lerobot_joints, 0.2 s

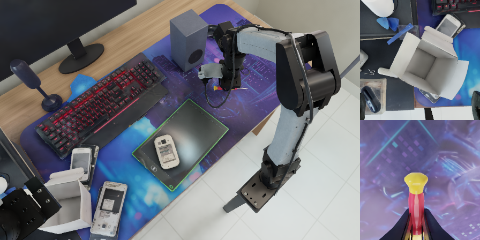R joints -21 107 71 -53 1 -68, 313 -353 40, 2 -2 -100, 73 -68 3, 12. L joints 13 78 97 -84 6 12, 274 275 304, 45 0 -89, -1 -100 0, 98. Camera 53 90 766, 33 -29 -90, -66 -75 0
{"right_j1.pos": -21.0, "right_j2.pos": 107.1, "right_j3.pos": 71.3, "right_j4.pos": -53.0, "right_j5.pos": 0.6, "right_j6.pos": -68.2, "right_grip.pos": 12, "left_j1.pos": 12.8, "left_j2.pos": 77.6, "left_j3.pos": 97.4, "left_j4.pos": -84.0, "left_j5.pos": 6.1, "left_j6.pos": 12.4, "left_grip.pos": 100}

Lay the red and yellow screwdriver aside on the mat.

{"right_j1.pos": -21.9, "right_j2.pos": 108.4, "right_j3.pos": 69.4, "right_j4.pos": -50.9, "right_j5.pos": 0.3, "right_j6.pos": -68.5, "right_grip.pos": 9, "left_j1.pos": 12.8, "left_j2.pos": 77.6, "left_j3.pos": 97.4, "left_j4.pos": -84.0, "left_j5.pos": 6.1, "left_j6.pos": 12.4, "left_grip.pos": 100}
